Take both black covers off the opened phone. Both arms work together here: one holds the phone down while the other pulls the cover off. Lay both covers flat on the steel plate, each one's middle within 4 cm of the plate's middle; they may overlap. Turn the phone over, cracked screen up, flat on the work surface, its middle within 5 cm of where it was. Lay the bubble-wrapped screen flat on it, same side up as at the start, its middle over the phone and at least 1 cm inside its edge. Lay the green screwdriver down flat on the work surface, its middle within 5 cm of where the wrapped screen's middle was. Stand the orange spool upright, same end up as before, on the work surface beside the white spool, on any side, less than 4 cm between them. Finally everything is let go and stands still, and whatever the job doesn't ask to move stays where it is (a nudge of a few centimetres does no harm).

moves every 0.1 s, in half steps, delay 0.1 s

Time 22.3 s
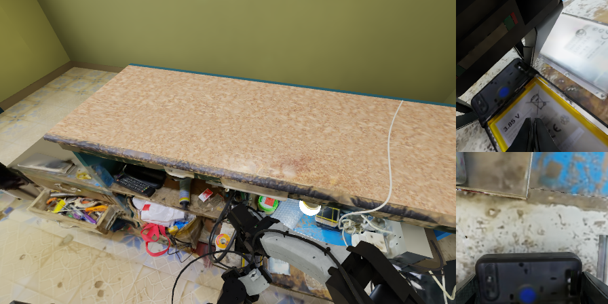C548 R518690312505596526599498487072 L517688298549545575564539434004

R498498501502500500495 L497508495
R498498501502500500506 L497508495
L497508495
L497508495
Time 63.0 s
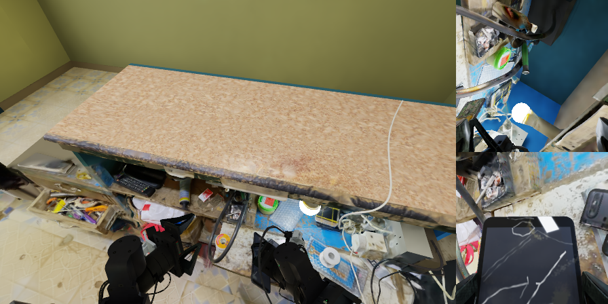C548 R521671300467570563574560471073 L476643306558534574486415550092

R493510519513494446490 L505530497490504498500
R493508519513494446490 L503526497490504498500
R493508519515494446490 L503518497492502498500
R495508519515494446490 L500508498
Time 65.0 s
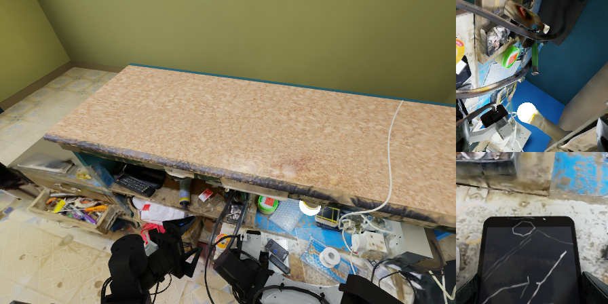C548 R513689307507571570599500490073 L476647306560537571486417555092

R515516499502504492490
R512510501501504494490
R512506501503504495490
R512506501503504495490
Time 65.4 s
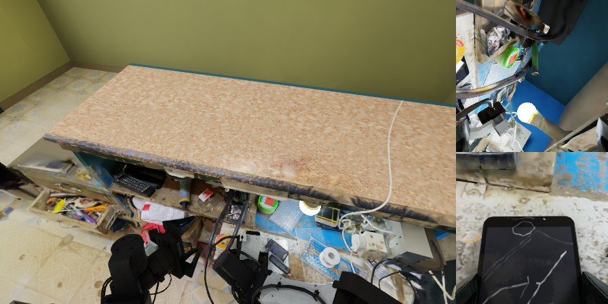C548 R513690307508572569599499490073 L476647306560537571486417555092

R512506501503504495490
R510506500501502494490
R509506498
R507504498
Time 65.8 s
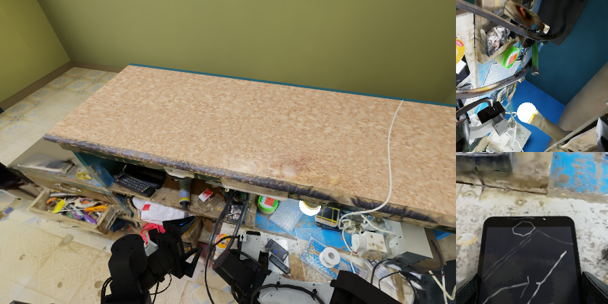C548 R513691307510571570599498489073 L476647306560537571486417555092

R505504497
R505504497
R503504497
R503504497
R502504499
R502504499
R502504499
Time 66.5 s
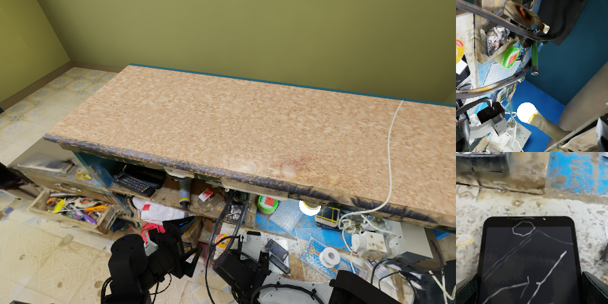C548 R514691308510570571599497488073 L476647306560537571486417555092

R502504499
R500504498
R500504498
R500504498
hold
R500502498
R500502498500500500516
R500502498500500500516
R493488504503500505513
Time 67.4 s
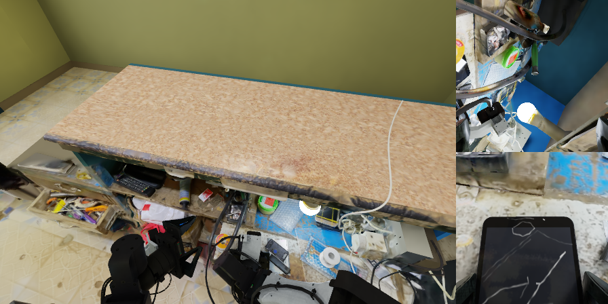C548 R514691308511570571599497488081 L476647306560537571486417555092

R481476510504500509500
R476454513505500512500
R473432516509500515500
R473416516508500516500
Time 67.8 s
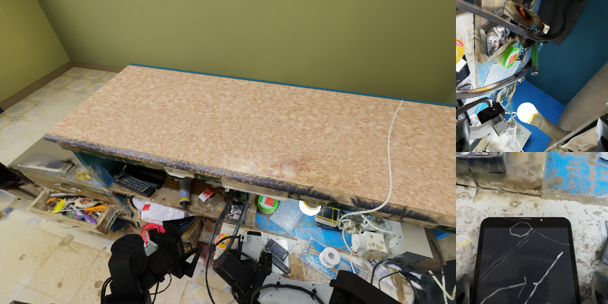C548 R515690307512570570599496488088 L476647306560537571486417555092

R469406519510500519500
R495424505509500515500
R524444487508500510500
R527462484504500507500
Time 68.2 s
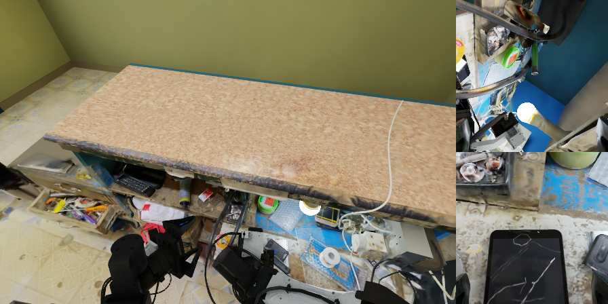C548 R515683307511569571599497488088 L476647306560537571486417555092

R545472476
R555472476505502505500
R570472474505504505500
R572476476507504506500
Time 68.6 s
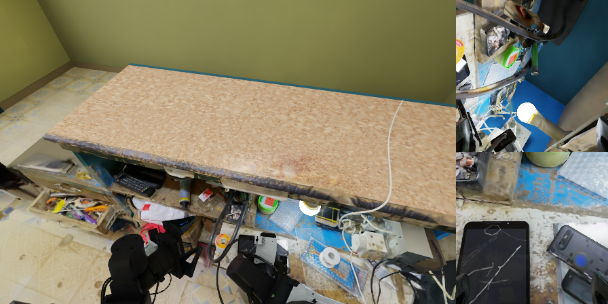C548 R524680302511569572599498487088 L476647306560537571486417555092

R553482484505502503500
R555486485
R560486484505500503500
R569486480505502503500
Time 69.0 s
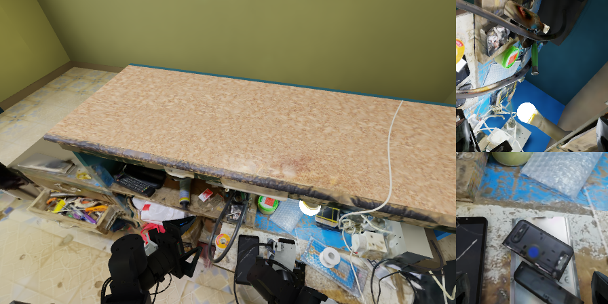C548 R536679298513568572599498485088 L476647306560537571486417555092

R567486479
R563490478
R559492479501498502500
R552494482
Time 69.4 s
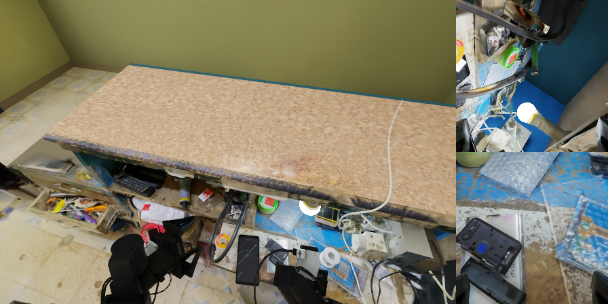C548 R549678294515566573598498481088 L476647306560537571486417555092

R551494486502496500500
R547494487502494500500
R544496488502492500500
R539496491501490502500
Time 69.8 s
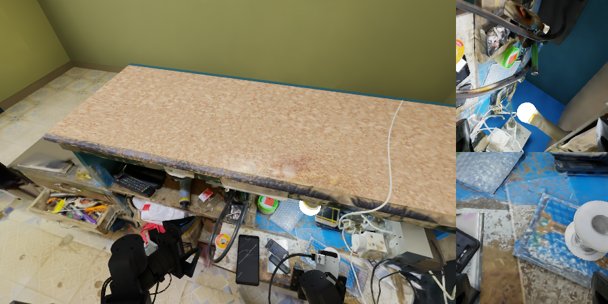C548 R560678291518566573598498478088 L476647306560537571486417555092

R534496494501488502500
R525500498501486502500
R518500500501484502500
R512498503501484502500
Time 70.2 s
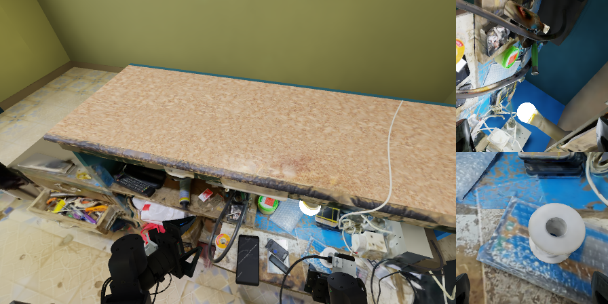C548 R569678289519565573597499475088 L476647306560537571486417555092

R505496505503484503500
R501494506503484503500
R494492507505486503500
R496488509507488504500
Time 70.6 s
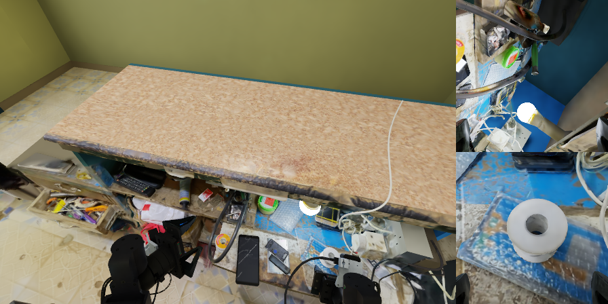C548 R573680289518567572597498477088 L476647306560537571486417555092

R500488510507490504500
R504488509507492504500
R504490507505492503500
R499492506505490503500
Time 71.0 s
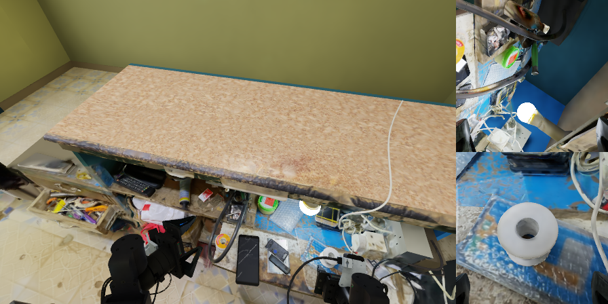C548 R575680289518566573597498478088 L476647306560537571486417555092

R494492507505490503500
R490492508505490503500
R490490508505492503500
R490492508505494503500
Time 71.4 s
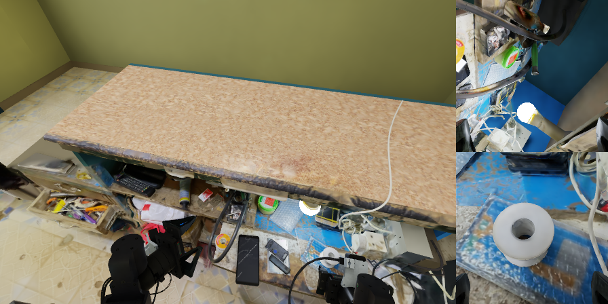C548 R576680289516566573598499480088 L476647306560537571486417555092

R492492506505496503500
R495492505
R495494503
R497494503
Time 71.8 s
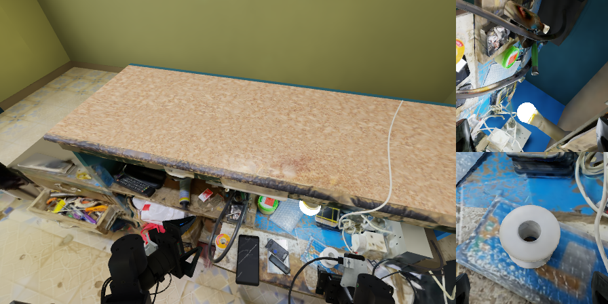C548 R575680290514566574598500482088 L476647306560537571486417555092

R500494502
R500494502
R500496502
hold
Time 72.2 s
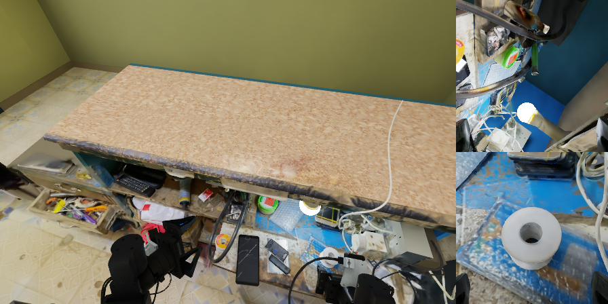C548 R575679290514565575598500482088 L476647306560537571486417555092

hold
R503504511500500500486
R507510520500502500486
R505524520496500501493
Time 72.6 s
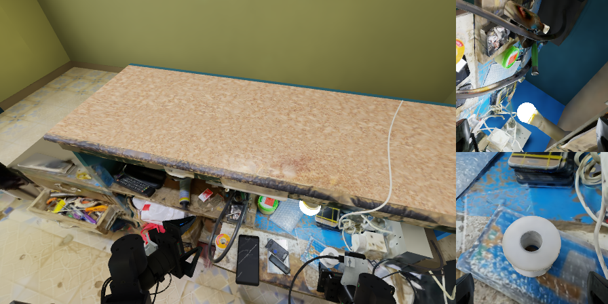C548 R575678292514562577598500482078 L476647306560537571486417555092

R504534516492500500500
R505524520494500501500
R506512524
R504508516
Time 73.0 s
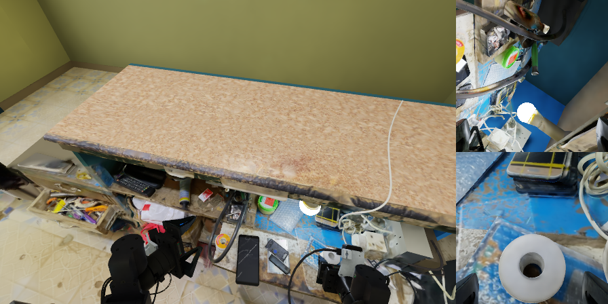C548 R576680297514563577598500482075 L476647306560537571486417555092

R505496520500500498500
R507482531507500498500
R507484529
R505492520
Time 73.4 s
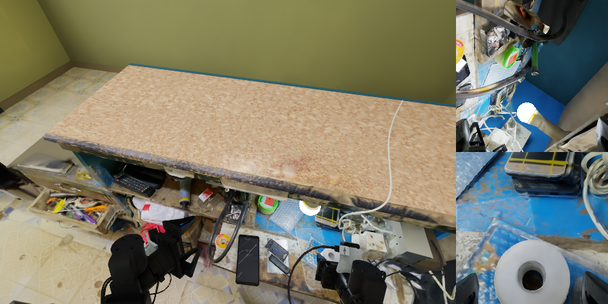C548 R577682299514564576598500482075 L476647306560537571486417555092

R506492518502500499500
R504496516500500498500
R503504511
R504506509498500500500
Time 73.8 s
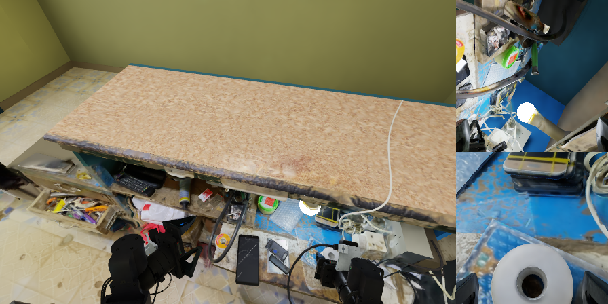C548 R577683300514564576598500482075 L476647306560537571486417555092

R503504505
R503504503
R503498505
R503498503
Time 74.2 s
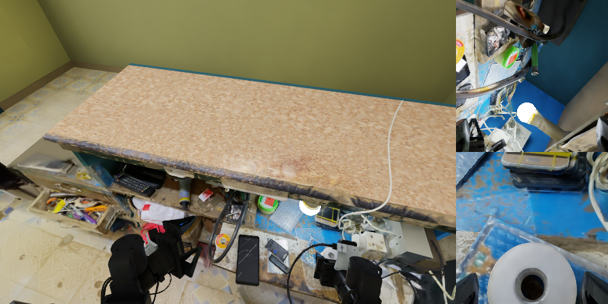C548 R577685300513565574598500482075 L476647306560537571486417555092

R503498503
R503498503
R501498502
R501496504
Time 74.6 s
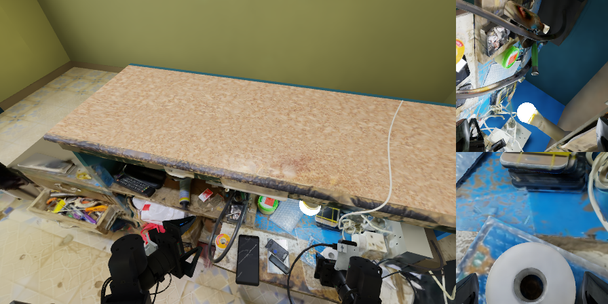C548 R577685300513566574598500482075 L476647306560537571486417555092

R501496504
R501496504
R501494504
R501494504
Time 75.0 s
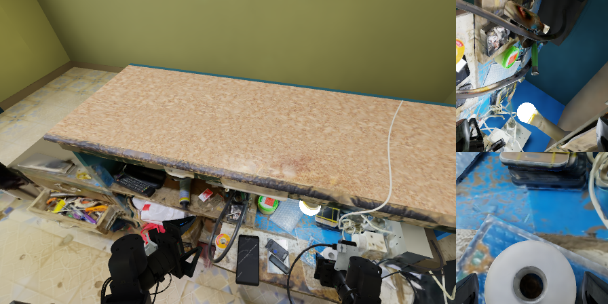C548 R577685300513566574598500482075 L476647306560537571486417555092

R501494504
R501496504
hold
hold
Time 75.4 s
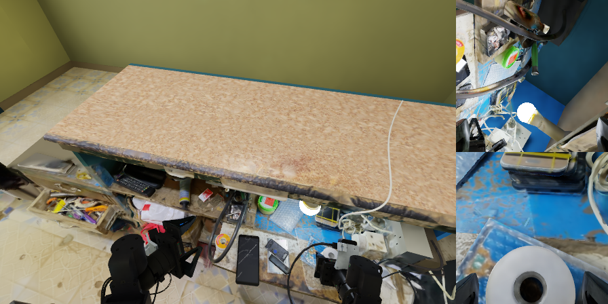C548 R577685301514566574598500482075 L476647306560537571486417555092

hold
R500500500500500500495
R500500500500500500495
R500500500500500500490
R500500500500500500490
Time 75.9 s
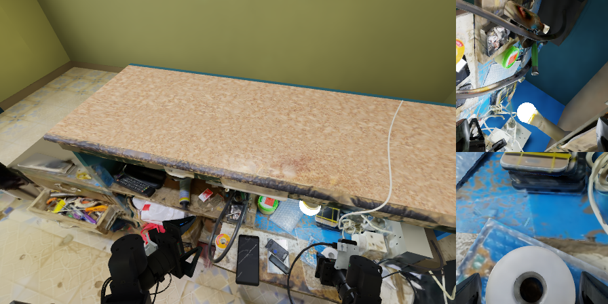C548 R577685301513566574598500482071 L476647306560537571486417555092

R500500500500500500490
R500500500500500500490
R500500500500500500490
R500500500500500500490
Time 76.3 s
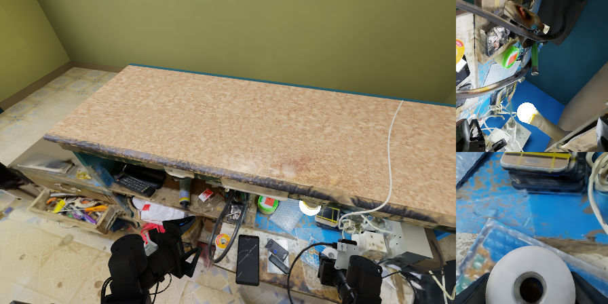C548 R577685301513566574598500482054 L476647306560537571486417555092

R500500500500500500490
R500500500500500500490
R500500500500500500495
R500500500500500500495
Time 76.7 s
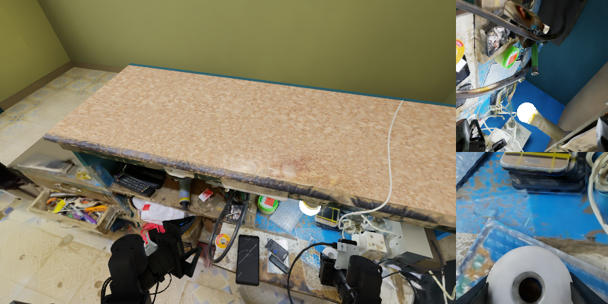C548 R577685301514566574598500482049 L476647306560537571486417555092

R500500500500500500495
R500500500500500500505
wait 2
R500494502502500500500
R501488504504500499500
R501474504506500499500
R501460506509500498500
R501454506509500498500
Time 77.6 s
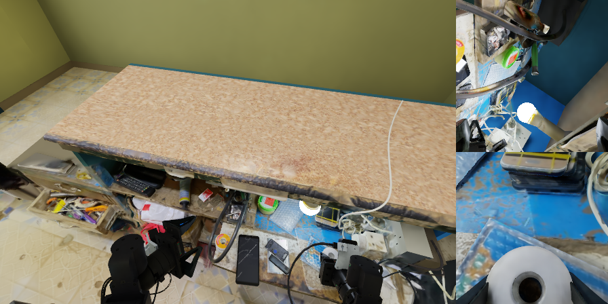C548 R577683300514566574598500482049 L476647306560537571486417555092

R501456506506500499500
R485478509504504499500
R471498516504508499500
R462506520506512499500
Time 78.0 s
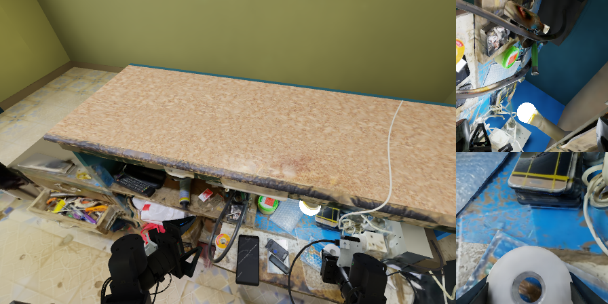C548 R577678301513564576598500483049 L476647306560537571486417555092

R467508519506520499500
R464510522506522499500
R462508530507522498500
R462506536507520498500
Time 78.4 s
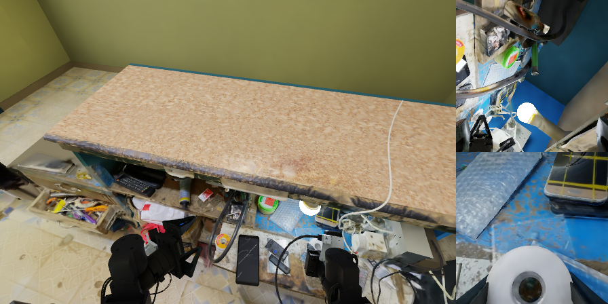C548 R565680307513561578599500484049 L476647306560537571486417555092

R467500535507520498500
R482498524506518499500
R489502520504516499500
R491506518504512501500
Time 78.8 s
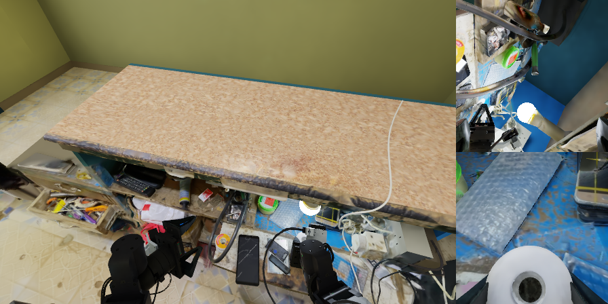C548 R558681312517560578598499480049 L476647306560537571486417555092

R490508516502508500500
R496512509500508500500
R499514504498506500500
R501516502496506501500
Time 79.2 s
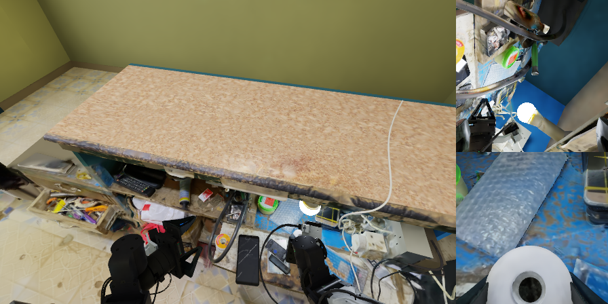C548 R557683315518561577597499478050 L476647306560537571486417555092

R502510500
R501510502498504501500
R502514500
R500518500495502503500
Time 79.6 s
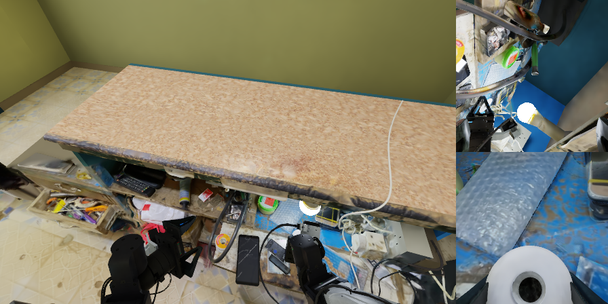C548 R557685315519562576597498477050 L476647306560537571486417555092

R500514498495504503500
R502510499
R503508495
R504510493
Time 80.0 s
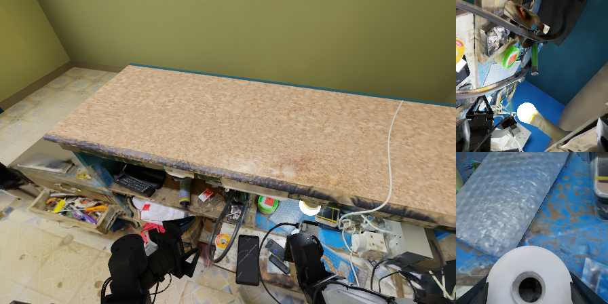C548 R556686316518563575597499477050 L476647306560537571486417555092

R504508493
R504508493
R504508493
R504508493
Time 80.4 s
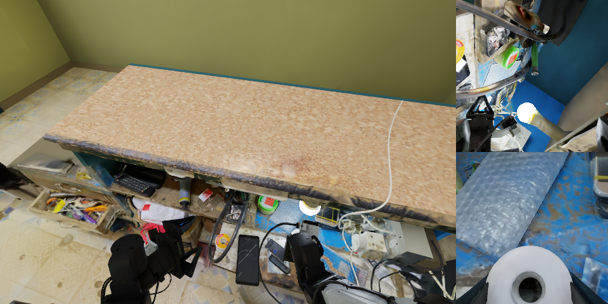C548 R556686316518563575597500476050 L476647306560537571486417555092

R503508495
R503508495
R503508495
R503508495
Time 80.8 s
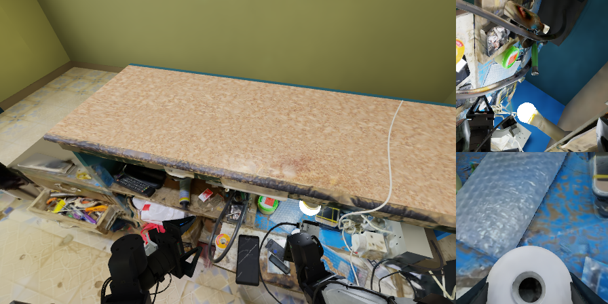C548 R556686316519563575597500476050 L476647306560537571486417555092

R503508495
R503506495
R503506495
R501506494
R501506494
R503506495
R503506495
R501504494499498498540
R501504494499498498540
R499486504506498501530
R494470515512500503510
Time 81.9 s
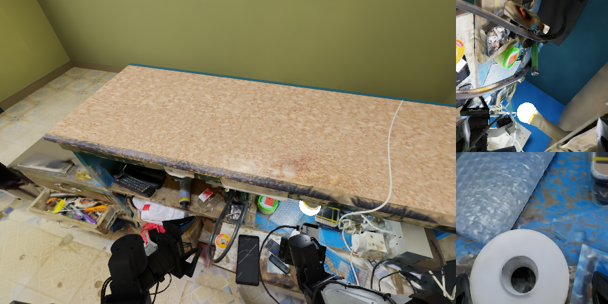C548 R557689314520566573597498476091 L476647306560537571486417555092

R492462508513500505505
R491452504515500506500
R489448495515500506500
R489452487513500505500
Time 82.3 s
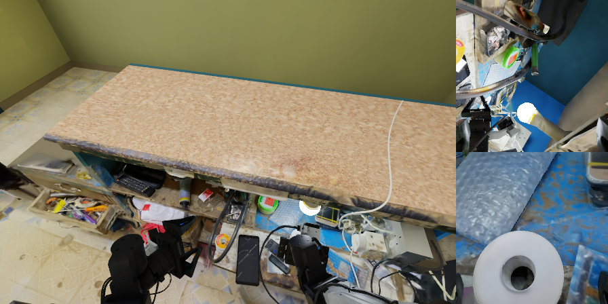C548 R557687313520565573597498476097 L476647306560537571486417555092

R487458478511500505500
R486460474511502505500
R491462471509502506500
R499466471507502506500
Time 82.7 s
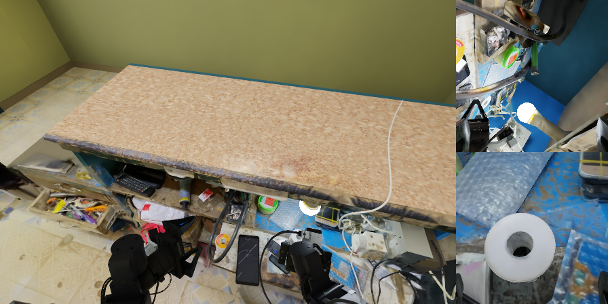C548 R556684309519566573597498477097 L476647306560537571486417555092

R507468471501500506500
R510472469497498505500
R520474468486494507500
R528476472481492510500
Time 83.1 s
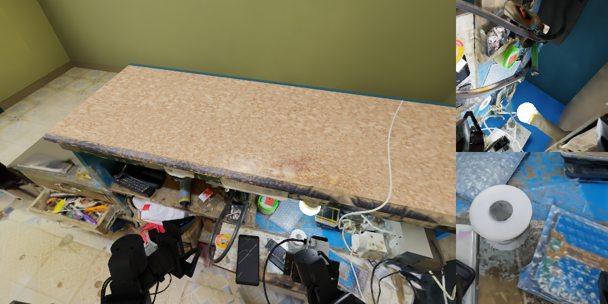C548 R560683299521572567597494477097 L476647306560537571486417555092

R513470491489490510500
R500462510495486511500
R499462512496486509500
R504464509496486509500
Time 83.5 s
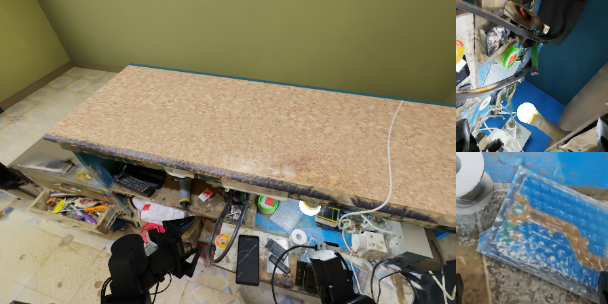C548 R566685291520582553597491477097 L476647306560537571486417555092

R496462517504486509500
R492468525508488508500
R492472525511490507500
R496478524511492505500
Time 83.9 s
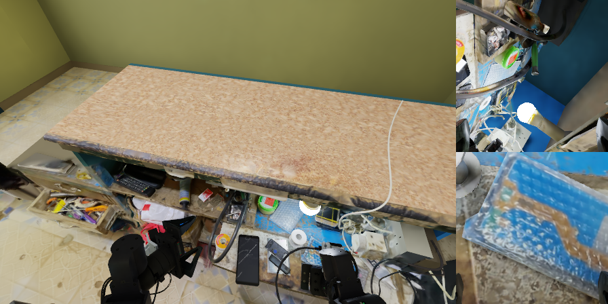C548 R568685289517586548598491481097 L476647306560537571486417555092

R497482522509494504500
R499486520509494504500
R500490516507494504500
R496490516507494504500
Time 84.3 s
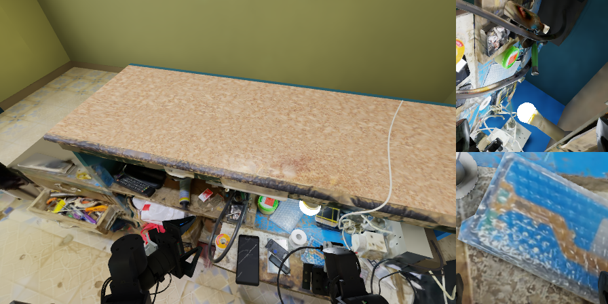C548 R569685290516586548598492481097 L476647306560537571486417555092

R493490513507494504500
R493490513507496504500
R493488513507496504500
R493488513507496504500
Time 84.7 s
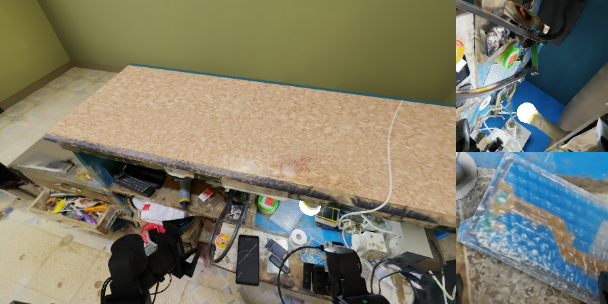C548 R569685290516586548598492482097 L476647306560537571486417555092

R493488513507496504500
R495488511508498502500
R496490509506498501500
R499492506
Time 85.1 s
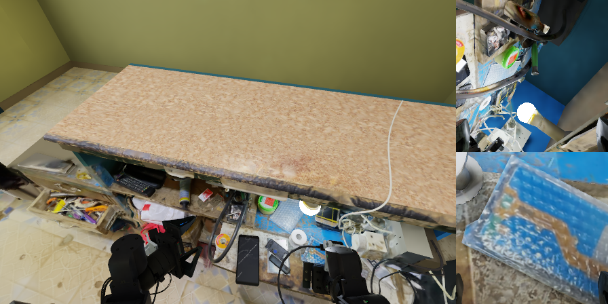C548 R569685291514586550598493483097 L476647306560537571486417555092

R499496504
R500496502
hold
hold
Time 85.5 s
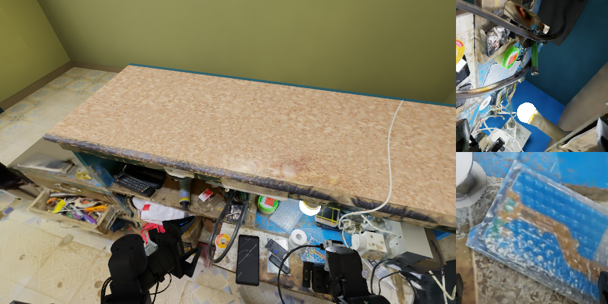C548 R569684291513585551599494484097 L476647306560537571486417555092

hold
hold
R503512505
R504524507500502500500
R504538499
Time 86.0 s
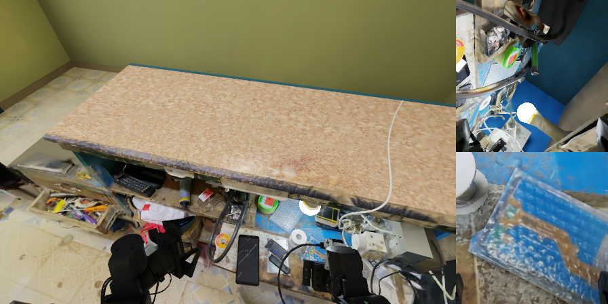C548 R569683293513583554598495483097 L476647306560537571486417555092

R503546486492502500500
R502546484492502500500
R500538490
R499532487494514501500
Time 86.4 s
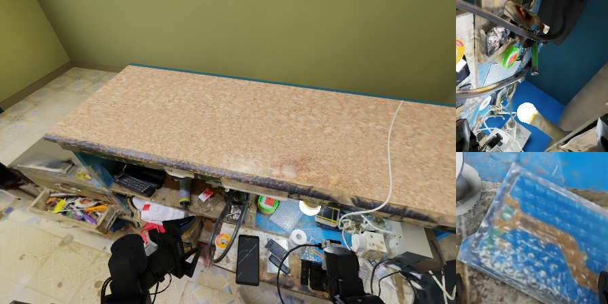C548 R569689294514583554598495483097 L476647306560537571486417555092

R498526485494526501500
R498518485494538501500
R498516485495546503500
R499510489495548503500
